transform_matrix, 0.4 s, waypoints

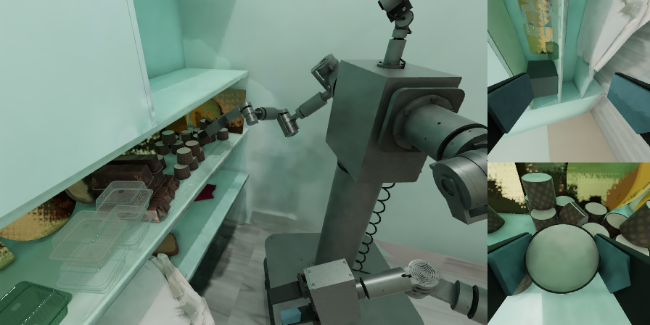R 608 -467 105, 76 -28 -58, -34 -94 1, 60. L 348 417 95, 94 2 -33, -33 -1 -95, 82. Base. Head -33 40. Camera 436 694 609, -2 -86 -51, -100 3 0
right matrix: 0.548 -0.339 0.765 0.608 -0.189 -0.941 -0.282 -0.467 0.815 0.010 -0.580 0.105; gripper: 0.060
left matrix: 0.021 -0.326 0.945 0.348 -1.000 -0.014 0.017 0.417 0.008 -0.945 -0.327 0.095; gripper: 0.082
base: 0.000 0.000 0.000
head: -0.581 0.703

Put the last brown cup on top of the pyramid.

right matrix: 0.547 -0.334 0.768 0.613 -0.189 -0.942 -0.276 -0.408 0.816 0.006 -0.578 0.181; gripper: 0.054
left matrix: 0.021 -0.329 0.944 0.348 -1.000 -0.016 0.017 0.417 0.010 -0.944 -0.329 0.095
base: 0.000 0.000 -0.001
head: -0.578 0.703
